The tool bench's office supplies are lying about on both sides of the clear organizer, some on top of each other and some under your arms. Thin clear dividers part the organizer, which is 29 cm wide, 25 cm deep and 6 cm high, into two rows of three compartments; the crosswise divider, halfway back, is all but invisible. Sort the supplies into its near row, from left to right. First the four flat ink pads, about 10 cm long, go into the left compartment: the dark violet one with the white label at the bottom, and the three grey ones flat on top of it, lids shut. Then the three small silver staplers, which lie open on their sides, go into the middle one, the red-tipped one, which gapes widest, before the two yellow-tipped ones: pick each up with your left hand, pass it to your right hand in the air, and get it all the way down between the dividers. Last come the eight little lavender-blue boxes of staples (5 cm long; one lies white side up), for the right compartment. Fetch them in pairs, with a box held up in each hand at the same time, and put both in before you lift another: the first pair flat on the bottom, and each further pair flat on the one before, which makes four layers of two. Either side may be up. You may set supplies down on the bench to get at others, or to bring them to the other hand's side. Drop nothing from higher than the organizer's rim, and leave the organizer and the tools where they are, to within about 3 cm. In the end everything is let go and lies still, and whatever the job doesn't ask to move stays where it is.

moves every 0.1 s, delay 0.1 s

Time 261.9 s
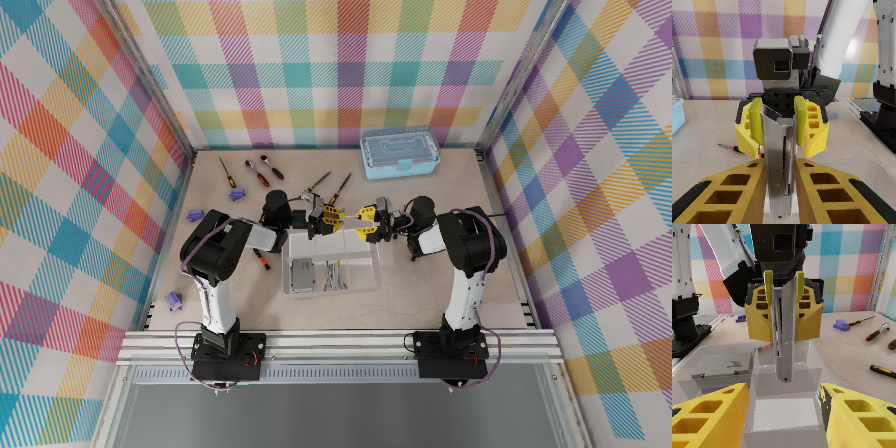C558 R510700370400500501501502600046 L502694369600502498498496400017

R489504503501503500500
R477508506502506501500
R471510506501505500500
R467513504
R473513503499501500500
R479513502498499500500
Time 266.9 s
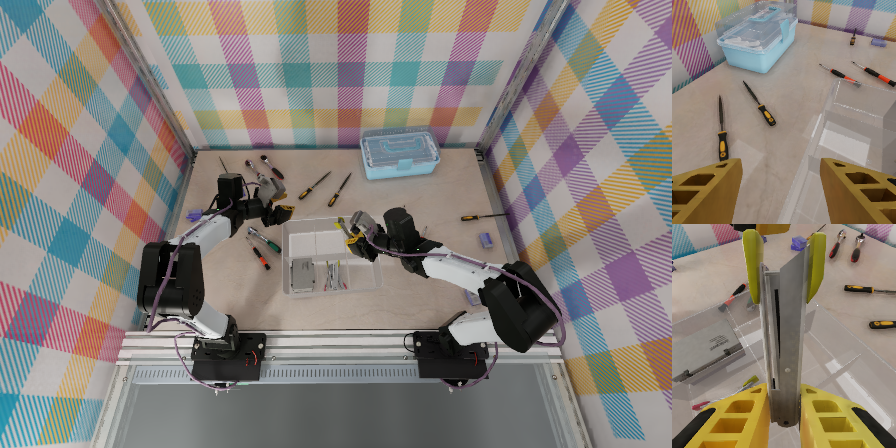C558 R504704358425554538549506587016 L461697388575545548554498416052

R523506471474543468490 L436534524473462525505
R519507469471543473490 L435536522471463521507
R515512467469543476490 L434542520468463519505
R507518464464542480490 L432546516466463516507
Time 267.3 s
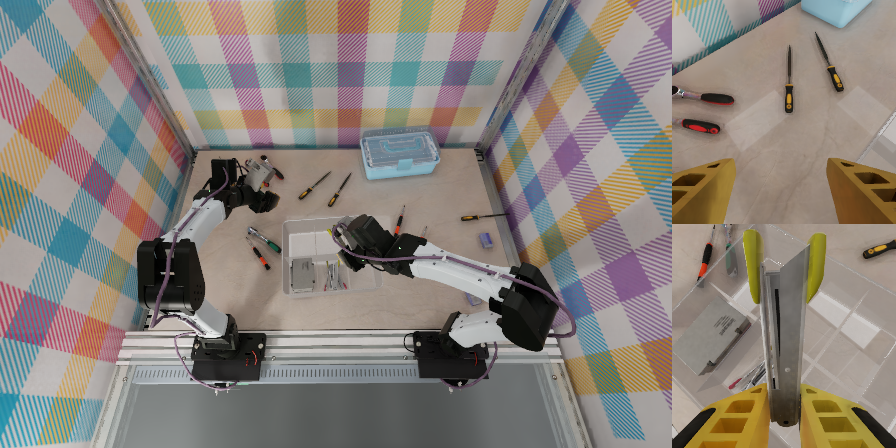C558 R500703347460583538578509562016 L443699401539571559582502443061

R500519460461540484490 L433545513466463514505
R495522464464538488490 L434544510466464511506
R492524467466535491490 L435545507465465509500
R495522476475526493490 L441544509468468505506
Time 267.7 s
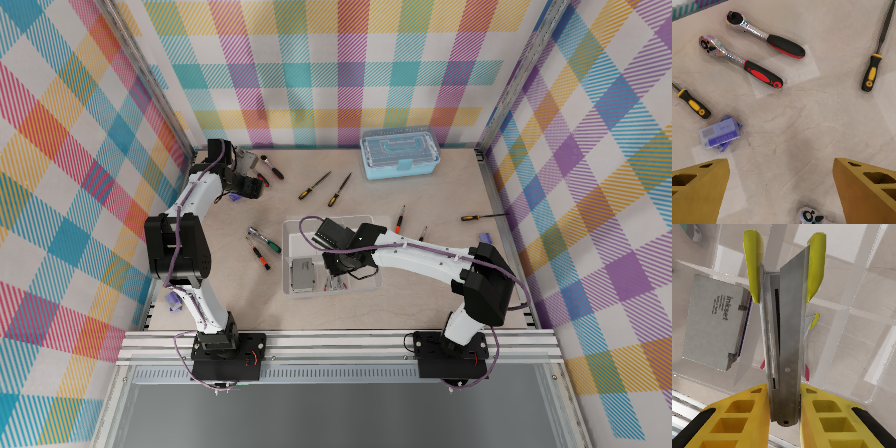C558 R495708340479595521593514533016 L427704410514586550595503469068

R497516485483518495490 L447543510470470503500
R502507490490511496490 L463536515479478500500
R504501492494506497490 L476530520487485498500
R505498492495504498490 L489526507490491497500
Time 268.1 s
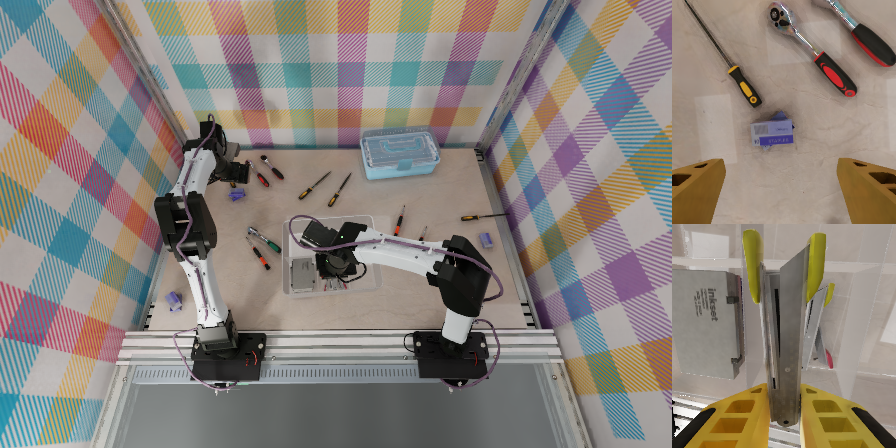C558 R491714337484598511598514514016 L411709423500593537600502494073

R506498492496502498490 L495524498491494498500
R506498492496502497490 L497525490491496498500
R506498493496502497490 L497526491491497499500
R505498494496501498490 L496525492492497499500
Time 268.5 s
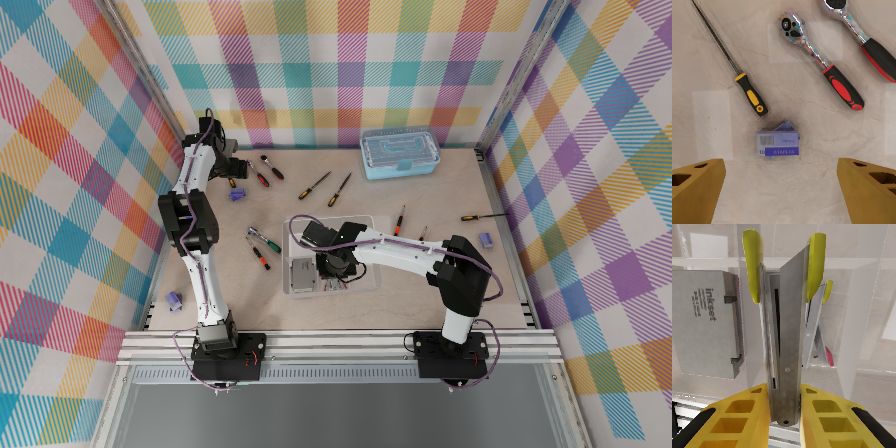C558 R492714337485598510598514513016 L411709425500593536600501497073

R504499496497501499490 L496525492492497499500
R503501497 L496523493493497499500
L497517495495498500500
L498509497497499500500
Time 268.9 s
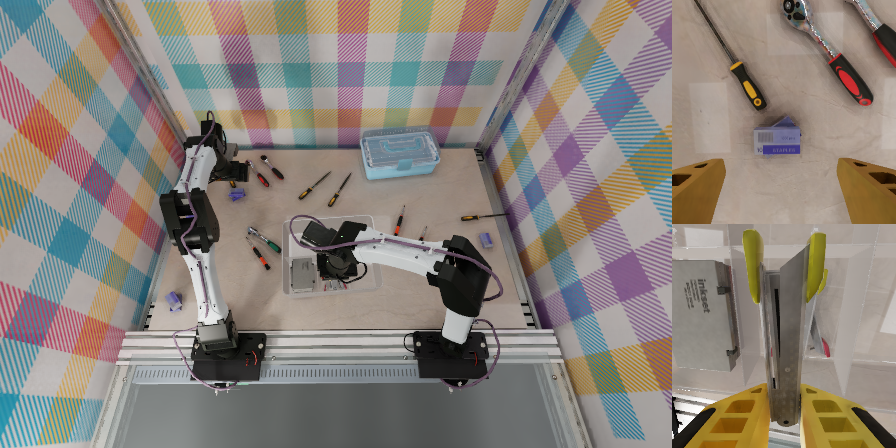C558 R493714336486599508599513512016 L410714423501595530600500499073

L499503498
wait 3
R501508501500499498490 L499510500
R501517500499499496490 L498519501498500500500
R500524500498499495490 L497529502497500500500
